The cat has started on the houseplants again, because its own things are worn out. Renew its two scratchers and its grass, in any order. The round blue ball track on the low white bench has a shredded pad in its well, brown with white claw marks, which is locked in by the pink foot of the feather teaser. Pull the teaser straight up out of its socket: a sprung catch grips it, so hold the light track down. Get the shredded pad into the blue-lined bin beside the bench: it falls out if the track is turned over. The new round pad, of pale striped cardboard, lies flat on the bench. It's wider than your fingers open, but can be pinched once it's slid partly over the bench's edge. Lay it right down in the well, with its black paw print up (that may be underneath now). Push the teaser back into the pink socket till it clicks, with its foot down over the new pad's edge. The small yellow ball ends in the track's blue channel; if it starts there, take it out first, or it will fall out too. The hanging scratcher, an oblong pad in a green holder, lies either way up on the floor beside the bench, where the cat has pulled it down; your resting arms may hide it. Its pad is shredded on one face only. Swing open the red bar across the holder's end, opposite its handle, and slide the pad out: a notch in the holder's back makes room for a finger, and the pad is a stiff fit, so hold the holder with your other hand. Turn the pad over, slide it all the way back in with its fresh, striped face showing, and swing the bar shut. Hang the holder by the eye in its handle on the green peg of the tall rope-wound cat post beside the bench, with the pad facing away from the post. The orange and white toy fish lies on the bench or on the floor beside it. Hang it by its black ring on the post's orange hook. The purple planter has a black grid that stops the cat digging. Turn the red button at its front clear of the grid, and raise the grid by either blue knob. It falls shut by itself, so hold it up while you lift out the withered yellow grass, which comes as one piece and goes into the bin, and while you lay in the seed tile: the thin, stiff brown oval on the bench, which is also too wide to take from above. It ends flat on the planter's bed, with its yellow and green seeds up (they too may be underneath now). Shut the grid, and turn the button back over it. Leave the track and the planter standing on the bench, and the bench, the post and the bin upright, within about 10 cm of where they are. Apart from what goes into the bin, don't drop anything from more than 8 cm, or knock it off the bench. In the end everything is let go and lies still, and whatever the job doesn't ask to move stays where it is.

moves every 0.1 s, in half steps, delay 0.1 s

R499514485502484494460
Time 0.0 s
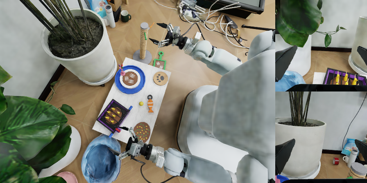C572 R517628383408493538538488592100e668650318 L468644242405501532532496595100e625652191

R497530470506468489460
R503540472507466485468e551452595
R503542472507466485487e545450595
R501544465509464486500
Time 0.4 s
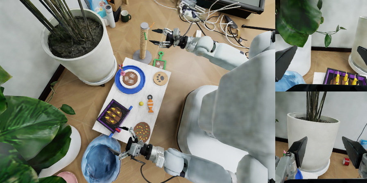C572 R516633376401498516517484597061e674645329 L468644242405501532532496595100e625652191

R504544470507466485500
R504544470507466485500
R502542469506464487500
R500544466506464487500
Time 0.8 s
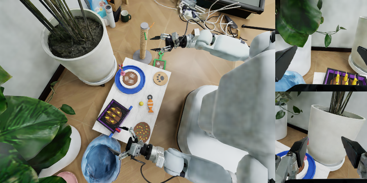C572 R516642368401508489488479597060e677638344 L468644242405501532532496595100e625652191

R500542468506466487500
R499544464506464487500
R500546462506464487500
R500546462506464487500
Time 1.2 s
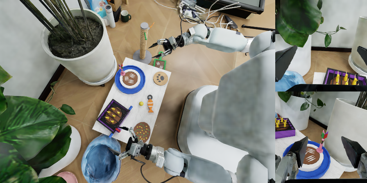C572 R517651359408518464460478589060e673634359 L468644242405501532532496595100e625652191

R500546460506464487500
R500548462506464487500
R500548460504464487500
R500550460504466487500
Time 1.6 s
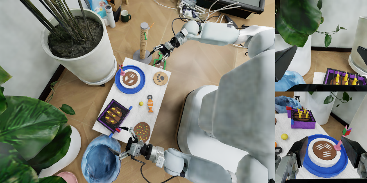C572 R518661350424528442436479574060e664631373 L468644242405501532532496595100e625652191

R500550460506464487500
R501554458506464487500
R498554460506464487500
R501554458506464487500
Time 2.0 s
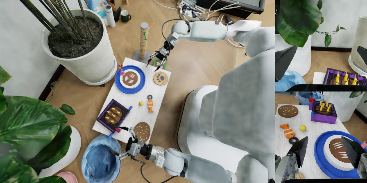C572 R520672341445537425417484553060e650631382 L468644242405501532532496595100e625652191

R498554460506464489500
R495532475502480494500
R495532475502480494500e447502514
R505548464505470491500e425502518
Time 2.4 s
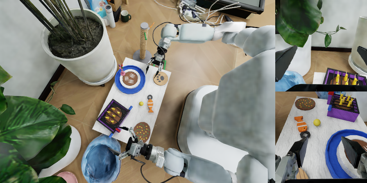C572 R520681333465543417407489534060e636636384 L468644242405501532532496595100e625652191

R500534475504480493500
R499532477502482492500
R504540474503476490500
R499538470502476492500e431494511
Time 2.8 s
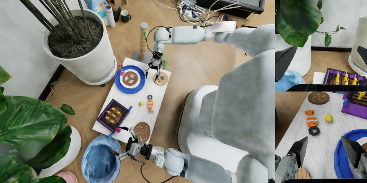C572 R522690328482547414402494517060e625636386 L468644242405501532532496595100e625652191

R496520486501488496500e458474524
R500520494503490497500
R503524490503488497500
R501520485501490496500e463488509
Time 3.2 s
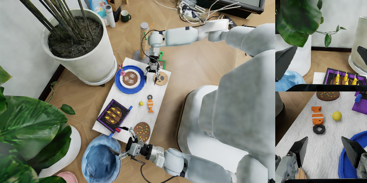C572 R522695324493549413400498506060e616635388 L468644242405501532532496595100e625652191

R499516489501492496500e467478517
R502516494503492497500
R500512494503492499500
R501512492501492498500
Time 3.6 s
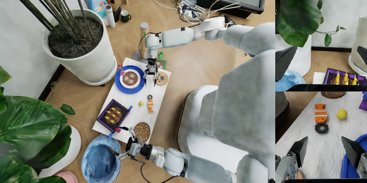C572 R523698322499549413400500501060e610634389 L468644242405501532532496595100e625652191

R499512491501494498500e471480512
R500512494501496498500e473472519
R501508503
hold
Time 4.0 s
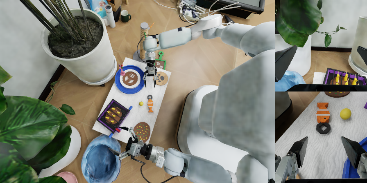C572 R523700320504550413400501496060e605631390 L468644242405501532532496595100e625652191

hold
hold
R500512473
R503528446499500502500
R509526446
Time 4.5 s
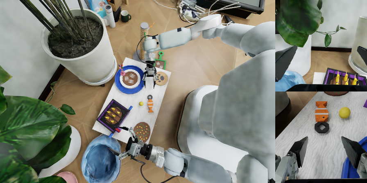C572 R522702318503550414400500497060e604631390 L468644242405501532532496595100e625652191

R510526451e491504495
R503528451e487502496
R508522456
R504514470
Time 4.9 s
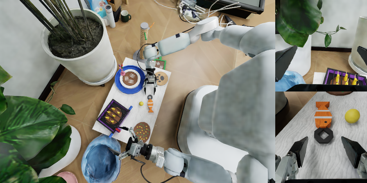C572 R523707307503550413400500496060e603633388 L468644242405501532532496595100e625652191

R502508486500500500460
R504504493498500499460
R504504499500500500460
R503502499500500500463
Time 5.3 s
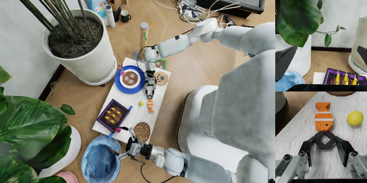C572 R523709305503549413400500496037e602634387 L468644242405501532532496595100e625652191

R503502499500500500463
R503502499500500500463
R503478499
R503452499
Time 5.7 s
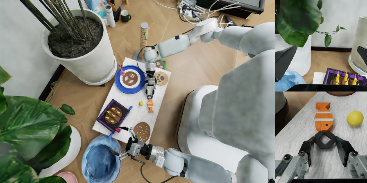C572 R524708305503549413400500496037e603634388 L468644242405501532532496595100e625652191

R498436499
R498432499e504466527
R498458499e498474518
R500488500
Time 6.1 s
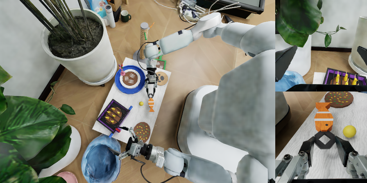C572 R524697305503549413400500497037e604630391 L468644242405501532532496595100e625652191

hold
hold
hold
R522488518502500501490
R543480537506502502490
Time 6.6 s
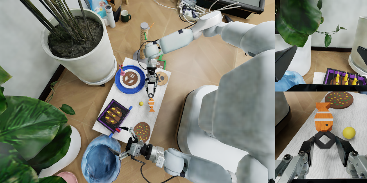C572 R524696305503549413400500496037e605628392 L468644242405501532532496595100e625652191

R552478548508502502490
R534486526
R534486526504500501490
R545482536506500502490
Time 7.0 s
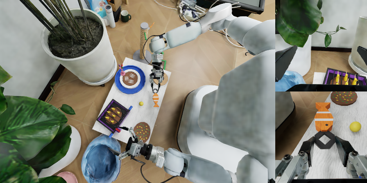C572 R531693312502553415400499497037e613622397 L468644242405501532532496595100e625652191

R553480549510502503490
R533486528505502504490
R535488528506500502490
R545486538508502502490
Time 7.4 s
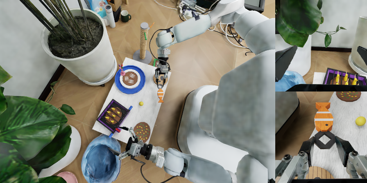C572 R541690320500557418400497498037e623612401 L468644242405501532532496595100e625652191

R551484550510502503490
R534490530
R530490531506502502490
R541488543510504503490
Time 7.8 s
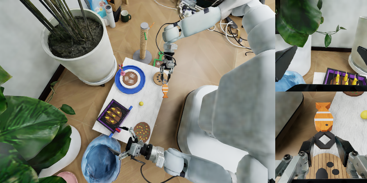C572 R548688328498561421400496499038e630603403 L468644242405501532532496595100e625652191

R550488554512504502490
R532492531506500500490
R531494535508502501490
R537494548512504502490
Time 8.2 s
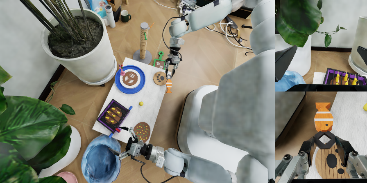C572 R556685337495566425400494502038e639591404 L468644242405501532532496595100e625652191

R545494561514504502490
R531496533508502501490
R529500539511504499490
R532498550514504502490
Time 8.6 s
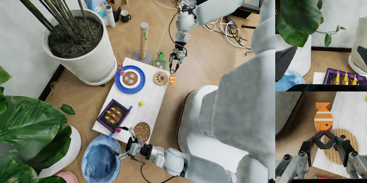C572 R562684347492572431400492504038e644579403 L468644242405501532532496595100e625652191

R540496566516506501490
R527498538511504499490
R522500543513504500490
R522500556516506501490
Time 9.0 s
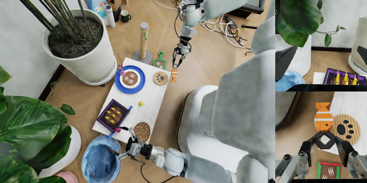C572 R567683357488578439401491507038e649569401 L468644242405501532532496595100e625652191

R525500571519508500490
R518500542511504499490
R511500544512506502490e501462490
R509500562520508502490e502454486
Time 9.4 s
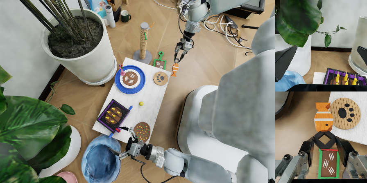C572 R570683368484584448401489511037e651561398 L468644242405501532532496595100e625652191

R514500574523508501490
R507500542512506502490
R504502546513508500490
R498502565521510500490
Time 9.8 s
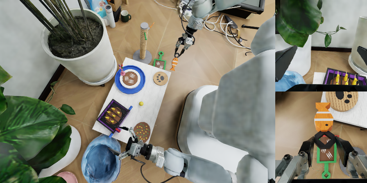C572 R571683380480589460402485515037e652554396 L468644242405501532532496595100e625652191

R495498574523510501490
R492498571522510503490
R485498573524512504490
R486498569522512503490
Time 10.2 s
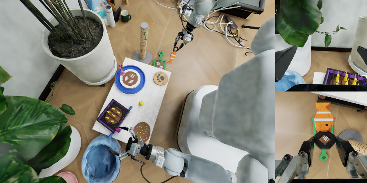C572 R570684395477594477404481520037e653551394 L468644242405501532532496595100e625652191

R480496567520510502490
R475496570522510503490
R473496569522510503490
R471496564522510503490
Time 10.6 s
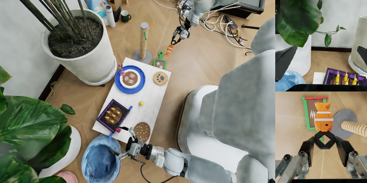C572 R567683409474596494406476525037e653552394 L468644242405501532532496595100e625652191

R468494567522512503490e489510509
R466494565522512505490e488514511
R468498565522510503490
R465498562520510502490
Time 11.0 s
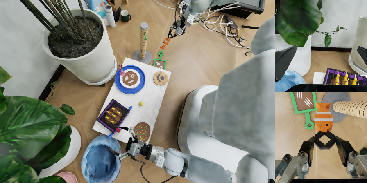C572 R560682423472595513409470529037e651555396 L468644242405501532532496595100e625652191

R463496562520512502490
R462496563522512503490
R461496561520510504490
R462496559520510504490
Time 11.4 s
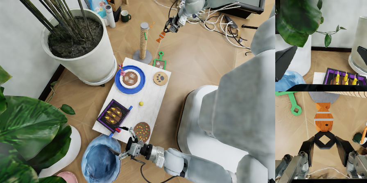C572 R554682435472592528412464530037e650562399 L468644242405501532532496595100e625652191

R477496539512508502490
R474498534512508502490
R465494556518510502490
R459496554518510504490
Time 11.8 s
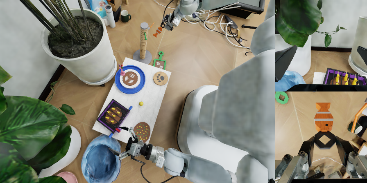C572 R547681446473586542415458531037e647572402 L468644242405501532532496595100e625652191

R471494539511508504490
R477496531510506503490
R478494535511506504490
R478496529510506503490
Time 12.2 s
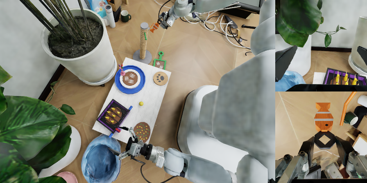C572 R541680455474581552417453531037e644582403 L468644242405501532532496595100e625652191

R482496524508506502490
R486496518506504502490
R490496518
R491496516504504501490
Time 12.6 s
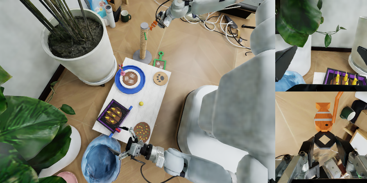C572 R538680459474578557419451531037e641587404 L468644242405501532532496595100e625652191

R491496516506504502490
R489498513
R491496514504502501490
R495496509e497522497
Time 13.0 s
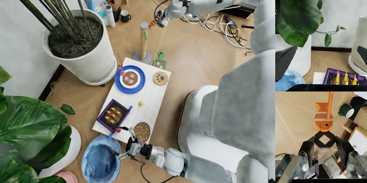C572 R536679461475576559420449531037e640590404 L468644242405501532532496595100e625652191

Re501516498
R502504501
hold
hold
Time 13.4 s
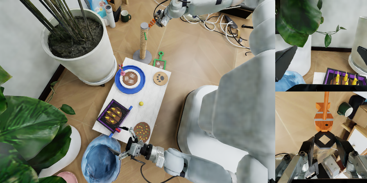C572 R536679462475576560420449531037e640593403 L468644242405501532532496595100e625652191

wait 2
R494510487
R485518474501498498490
R481518469
R481512473
R480508477
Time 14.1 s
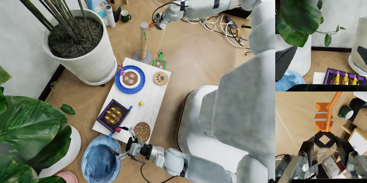C572 R533682458475576560419449530037e638596403 L468644242405501532532496595100e625652191

R480508477
R480506477
R482506477e492534493
R487504483e496532492
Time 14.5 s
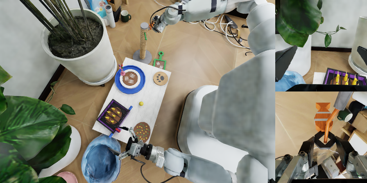C572 R530684454475576561419449530037e636600403 L468644242405501532532496595100e625652191

R490506484
R491504489
R490504486
R489502488
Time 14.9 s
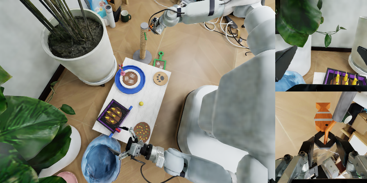C572 R528685451475576560419449530037e635605402 L468644242405501532532496595100e625652191

R490504491e496526492
R492508491e497532491
R496510492
R499504497498500499523
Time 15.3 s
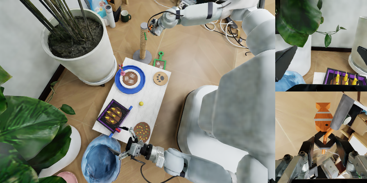C572 R526686449475576560419449530037e634609401 L468644242405501532532496595100e625652191

R500500500500500500523
R500500500500500500520
R500498500500500500508
R498498499
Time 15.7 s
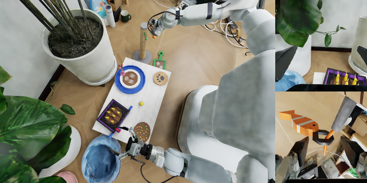C572 R526686449475576560419450530058e634610400 L468644242405501532532496595100e625652191

hold
hold
hold
hold
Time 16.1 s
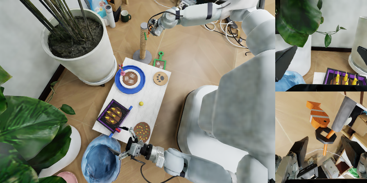C572 R526686449475576560419450530059e634610400 L468644242405501532532496595100e625652191

hold
hold
hold
hold
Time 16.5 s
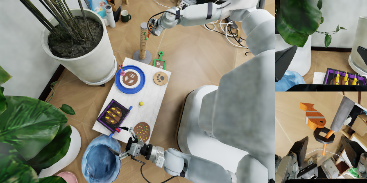C572 R526686449475576560419449530059e634610400 L468644242405501532532496595100e625652191

hold
hold
hold
hold
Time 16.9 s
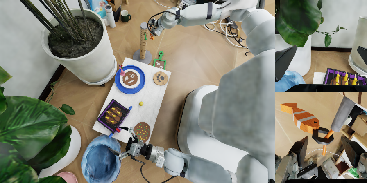C572 R526686449475576560419450530059e634609400 L468644242405501532532496595100e625652191

R512468475
R524434447
R532440441494496498516
R541468444489492494516e543444504
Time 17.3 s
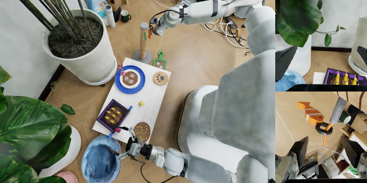C572 R530679443475577559419450531061e637604402 L468644242405501532532496595100e625652191

R541482463492492493511e536454499
R538518474487490494500
R540546486484488493500
R546554496485490489500
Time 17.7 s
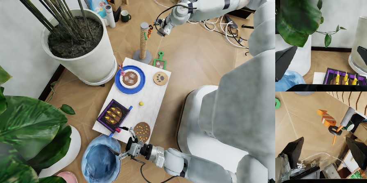C572 R537679434474583549415456529074e644594402 L468644242405501532532496595100e625652191

R539556504487492489500e509490499
R532562506484494491500
R532570506484494491500
R526568511486494491500
